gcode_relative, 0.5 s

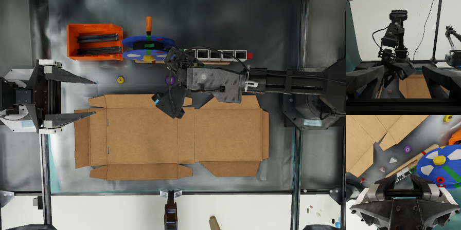R 87 -54 127, 23 -1 -97, 57 81 13, 44. L -4 177 328, -2 -100 1, -100 2 0, 54. Camera -22 5 864, -3 -1 -100, 0 -100 1

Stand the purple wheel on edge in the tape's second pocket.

T1 G91 G1 X-23.5 Y34.9 Z-35.8 A-6.2 B-3.5 C19.1 S45.3
